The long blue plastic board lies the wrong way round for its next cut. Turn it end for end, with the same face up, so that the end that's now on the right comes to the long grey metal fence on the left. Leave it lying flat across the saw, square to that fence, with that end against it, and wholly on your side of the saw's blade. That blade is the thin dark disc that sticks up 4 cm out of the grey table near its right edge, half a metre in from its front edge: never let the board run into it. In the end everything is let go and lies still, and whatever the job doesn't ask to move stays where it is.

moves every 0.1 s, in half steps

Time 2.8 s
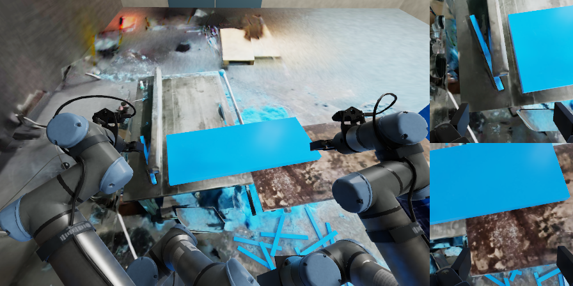C552 R606649357498588548600500504087 L424650352498588548600499506088

R498506513 L500506502500502500500
R499512525500500498500 L501512504500504502500
R496526552497500496494 L504524509499508504494
R495534568497500494494 L507532513499512504494
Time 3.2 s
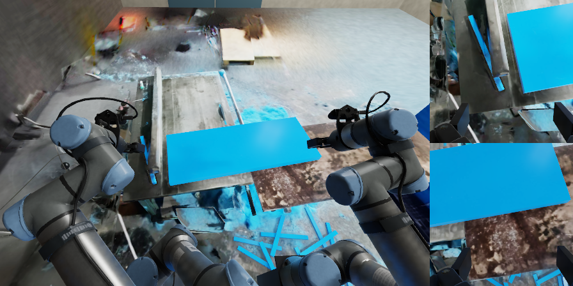C552 R606652363499588547600499504084 L424653353498588547600501503085

R493550601497500493486 L508548519497516505486
R490558620496500491492 L508558521497520507492
R489568636494500489483 L509568525498524509484
R488570639494500489491 L509570525498526509491
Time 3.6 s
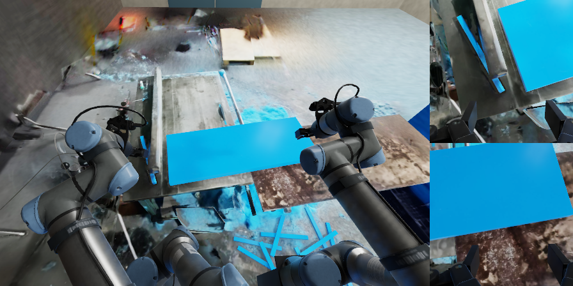C552 R604663385504590544600493505068 L426663357500589546599505489069

R490572640494500489482 L511572526498526509482
R490572640494498489491 L511572526498526509490
R490574640494498489481 L511574524498526511481
R488574641494500489490 L509574525498528511490
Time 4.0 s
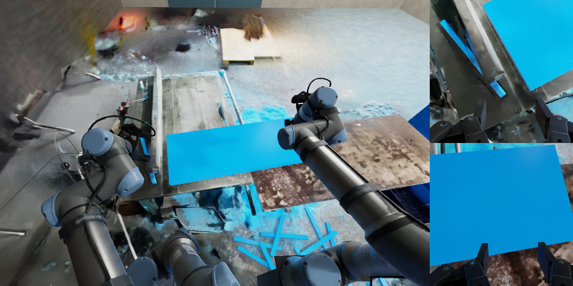C552 R601676411510591541599487506049 L428677362502589545596511473050

R488576641493500487480 L511576524496528511480
R490576638493500487490 L509576525496530511489
R490580638493498487479 L511580524496530511478
R491582636493500487488 L511580524496532511488
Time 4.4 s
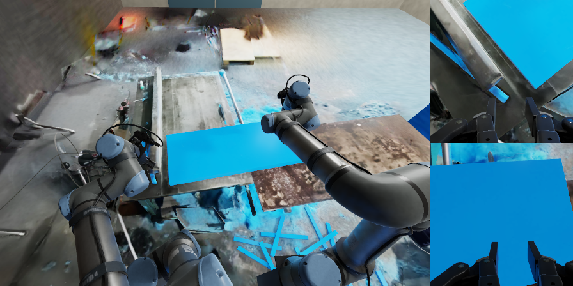C552 R599691437517591537597479507027 L429691366504591542588517455028

R489584636491500485477 L511582524496534513476
R491584634491500483487 L508582523496536513487
R490588632491498483478 L508584523496538513478
R490590630491498483489 L510586522496538513488
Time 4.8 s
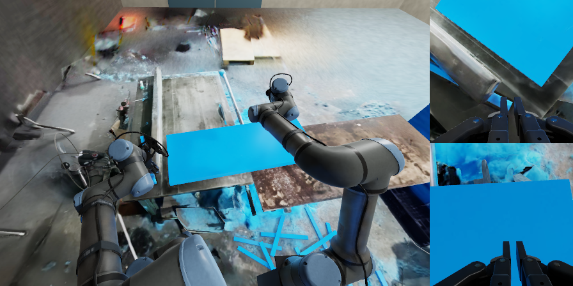C552 R597706462526591532595470509004 L431706371506592539573522435005

R488594629488498482491 L510592522495542515491
R487598627488500480500 L510594522495544517500
R490602618488500478500 L508598521495548519500
R491604614488500478500 L508598519495550519500
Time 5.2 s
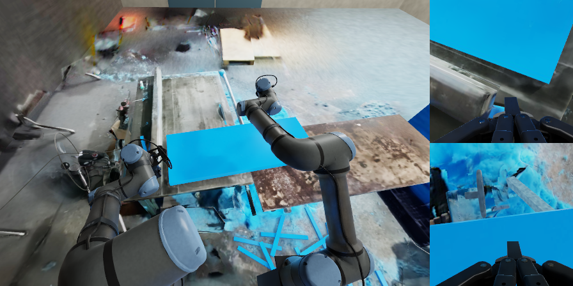C552 R595723485538589525590459512000 L433724375506594534549527417001

R493592591488498480500 L507588515495548517500
R493582571488498482500 L506576511495544515500
R496554542493498487500 L503552507496530511500
R497538527496500491500 L503536504497520507500
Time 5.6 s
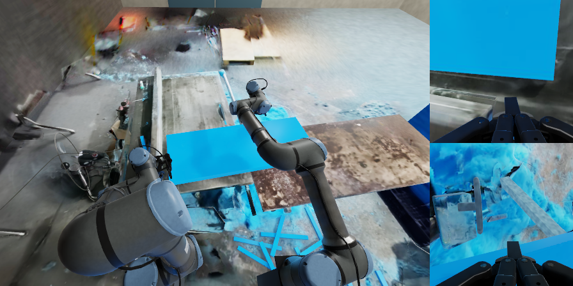C552 R594736497547586521585450515000 L433736377506595530524528407001

R500516508 L500514502498508502500
R498510502 L500504502
R500502498
hold
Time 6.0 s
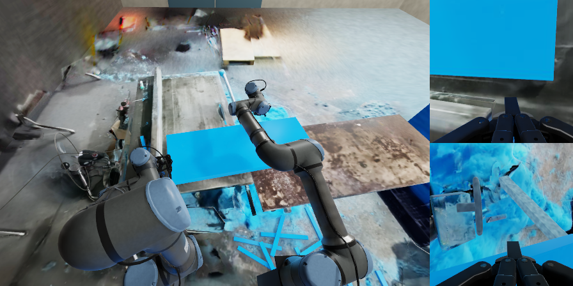C552 R595738498548586520585449515000 L434738377506595529522527406001

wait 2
R498510502 L500514502
R498522502498500500500 L502526502
R501546496494502499500 L507550503
R502564487487506496500 L513564502
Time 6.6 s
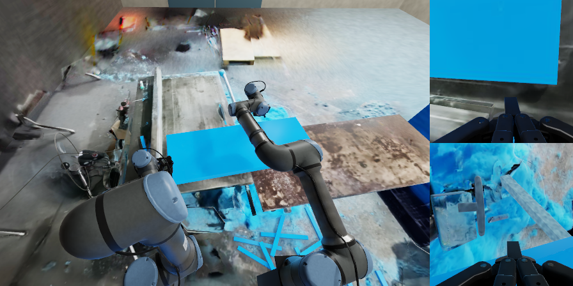C552 R594742497548586518585449516000 L434743378506595529522528406001

R510550476485506497500 L519550505
R513528471485504497500 L525524505
R528510474490502500500 L527504511500502500500
R542500488494504499500 L527502515
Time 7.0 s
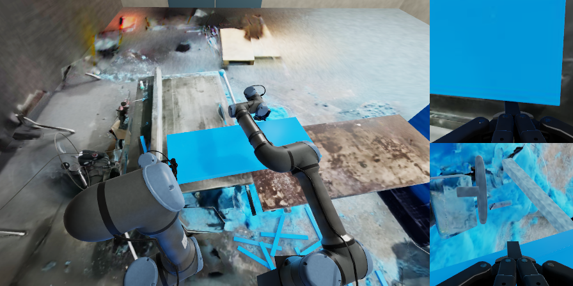C552 R598747493550586510584449517000 L438748379506596529521527406001

R560498495 L532500520500506500500
R568500493498506498500 L539500521500506500500
R589506487498508498500 L550500527500508500500
R602498489500510500500 L559500530500508500500
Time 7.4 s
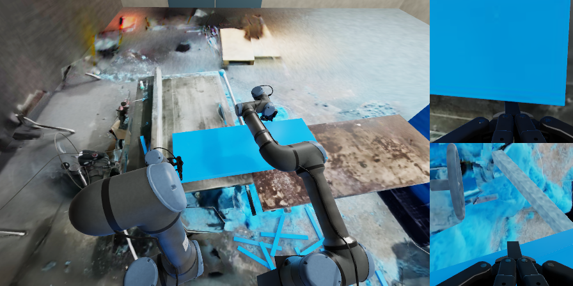C552 R611747492551586507585449515000 L446748383507595529517527405001

R623498483500510500500 L572500537500510500500
R630498479500510500500 L578500538500510500500
R636498474500510498500 L583500539500510500500
R636498474500510498500 L580500536500510500500
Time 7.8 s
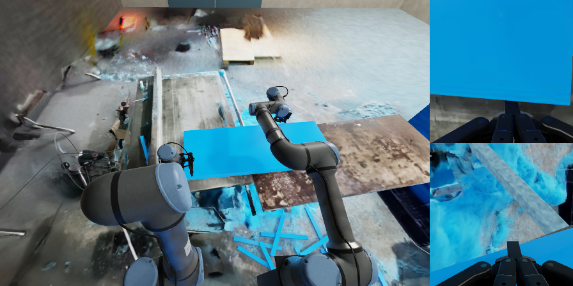C552 R634747488552586504585448509000 L460748390509595528511527405001

R637498472500510498500 L582500535500512500500
R637500470500512500500 L584500533500512498500
R636500464502512500500 L586500533500512498500
R633498463502512500500 L585500531500510498500
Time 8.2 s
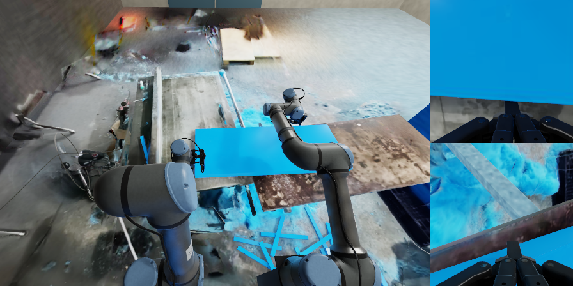C552 R659747482552585500585448503000 L475748397511595528504527404001

R633498459500510498500 L585500531500510500500
R633498459500510498500 L585502529500510500500
R632500455500510498500 L584502527500512500500
R632498453500510498500 L586502524500512500500
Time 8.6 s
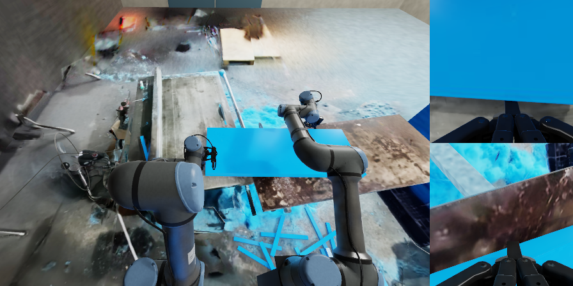C552 R683747474553585497585447497000 L491748402513595527498527404001

R631498449500510498500 L586500524500510500500
R630498447500512498500 L588500522500510500500
R628500445502512498500 L587500520500510500500
R626500444502512498500 L587500518500512500500
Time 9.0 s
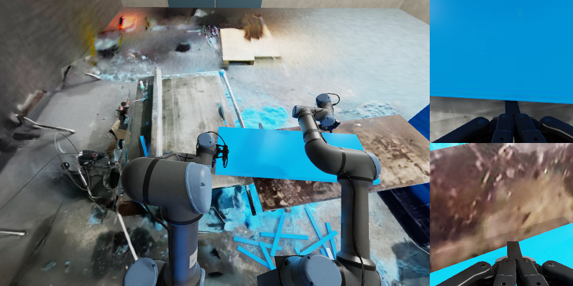C552 R707746465554584494584446491000 L506748406514595526491528404001

R612506444500508498500 L578500516500510500500
R599502451500508498500 L568500514500508500500
R563504468 L542494508
R539504480 L521486504
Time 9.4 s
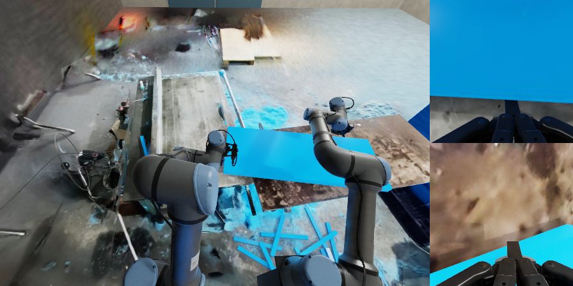C552 R723746457554584491583445487000 L517747408515595525487527405001

R513506493 L505452493498496498500
R507506495 L501422486498492498500
R502506498 L527420469493466493500
R502506498 L551442456490442490500
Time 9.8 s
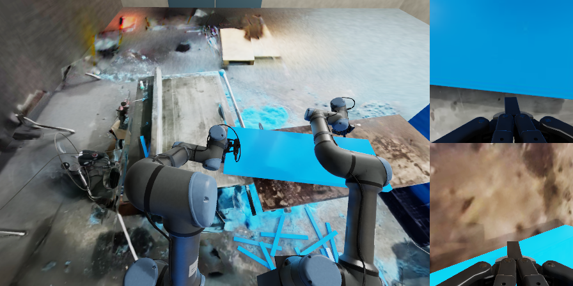C552 R724746457554583491583445487000 L520736404514596524501524403001

R502506498 L578466449485422487500
R502506498 L584478448483420487500
R502506498 L592490448483418485500
R502504498 L596498447483420485500
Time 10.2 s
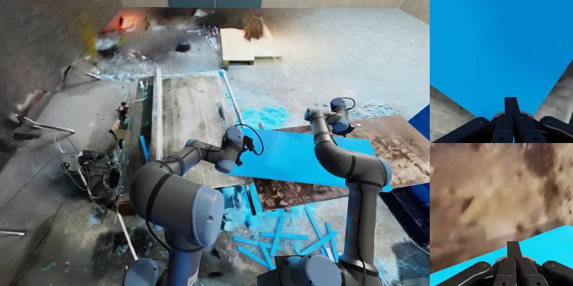C552 R724747457554584491583445487000 L536732395512597521551512415001

L600506449483418485500
L604510450481418487500
L607514451483420487500
L607516451483424487500
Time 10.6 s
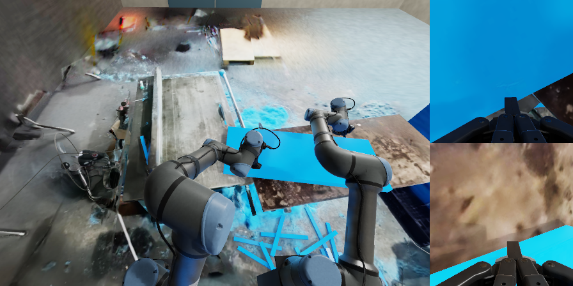C552 R724747456554584491583445487000 L555733385511598516587498451001

L594518458486436488500
L581518464488446490500
L555518477493466493500
L536518485495478497500
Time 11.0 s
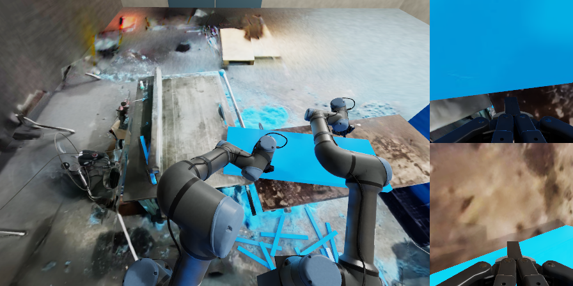C552 R724747456554584491583445487000 L568737379512599512598491481001

L515512495498490498500
L508506499
hold
hold
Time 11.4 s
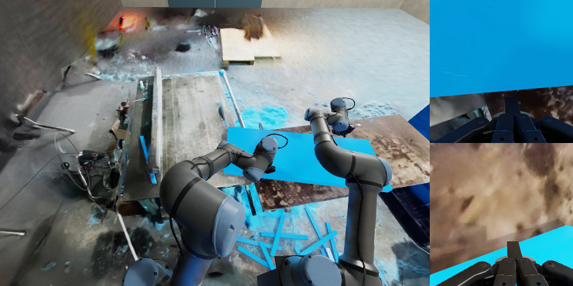C552 R724747456554584491583445487000 L570738379512599512598490484001

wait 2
L498506490
L496512480
R500500502500496500500 L496536478500494500500
L499554486500490500500
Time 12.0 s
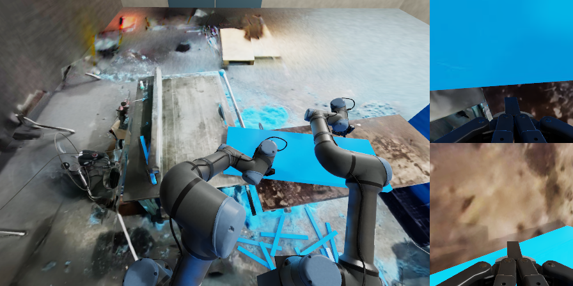C552 R724748456554584491583445489000 L569742377512599512599490486001

R500500502500494500500 L501558504500492500500
R500492502502494500500 L501546516
R508494488500500502500 L495522529500506500500
R516494475500508502500 L488508535500510500500
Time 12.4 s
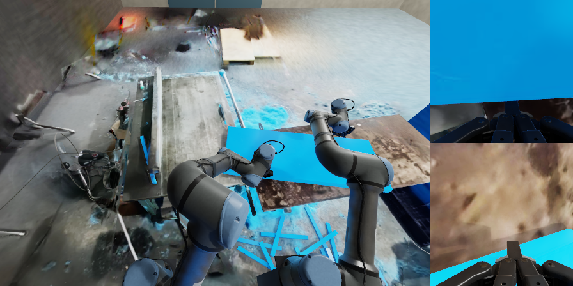C552 R724748455554584492583446489000 L569749379512599512599490486001

R526496452499516504500 L480500546500516502500
R528496442499518506500 L478500555500518502500
R535496418500528512500 L472500579502526512500
R540498401501534514500 L469502595506532519500
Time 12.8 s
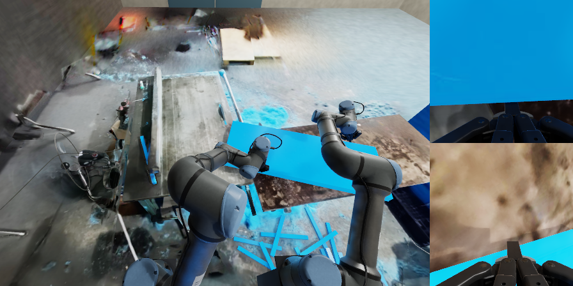C552 R730748443547587484584450477000 L565749391509599512596494473001

R540500376502542522500 L470500622511538528500
R536498367503546526500 L476500631514542532500
R524498359509548535500 L485496637517542534500
R516500361514546540500 L493498634518542531500
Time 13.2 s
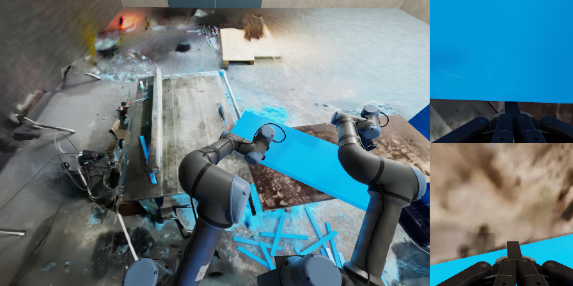C552 R736749418524594476581467451000 L562749411496598519587513452001

R500500500500500500500 L500500500500500500500
R500500500500500500500 L500500500500500500500
R495502515497496496500 L493508422489478486500
R503502461504512511500 L499500494
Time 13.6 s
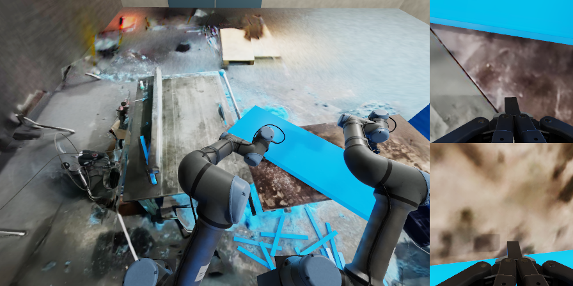C552 R736749414520595476580470448000 L562750410496598518587512453001

R501494504
hold
hold
hold
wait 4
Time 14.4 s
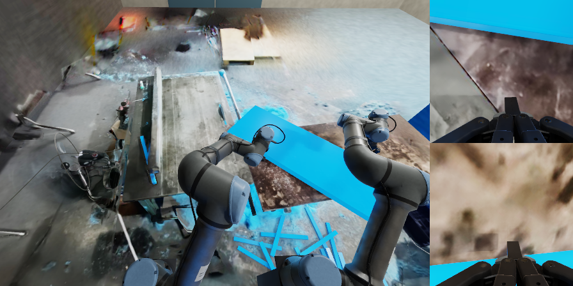C552 R736749415520595476580470448000 L561749410496598518587512453001

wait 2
R500500500502500502500 L500498512
R498500498 L501498524500502502500
R495500497503504506500 L502498553503510507500
R497500494505508507500 L503502569506516511500
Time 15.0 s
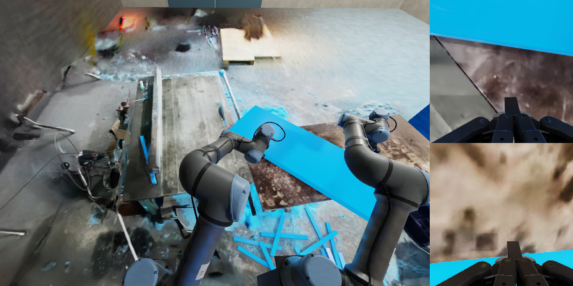C552 R736748415518596477580472447000 L562748416494598520585515450001

R495500495508510511500 L505502570509522517500
R495506493508508513500 L505504558512524518500
R495500493508508513500 L512504544509518515500
R492500491509510515500 L520504539505510507500
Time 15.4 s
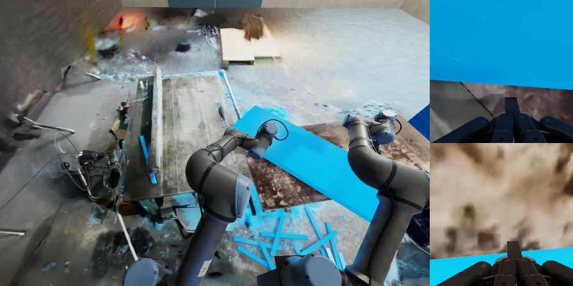C552 R735749414510598482579481441000 L563748427488595527577526441001

R493500483511512514500 L516504530503506504500
R493502473511512516500 L509504525503508506500
R495502460511512516500 L505504526503510507500
R493504450512514518500 L506502529505512507500
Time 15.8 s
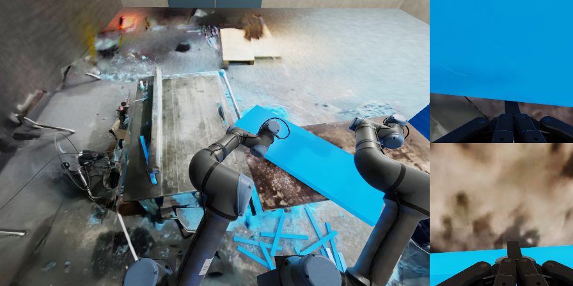C552 R733749408499599488575493434000 L564748433486594530573530438001

R489502431516520519500 L506504544510518510500
R484500415520524519500 L508502555513522514500
R475498389512532512500 L516502576519530517500
R468498374505536503500 L522500585522534518500
